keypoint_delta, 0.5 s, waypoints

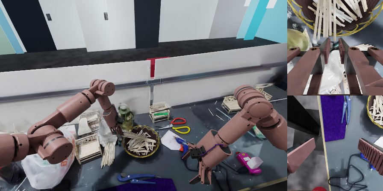R 163 534 252, -38 92 -2, -7 0 100, 81. L -135 633 497, 21 98 -2, -15 1 -99, 17. Base. Camera 716, 0 59 81, 100 0 0

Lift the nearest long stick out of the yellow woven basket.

R500500500 L502505499500500517495500484 B500500500
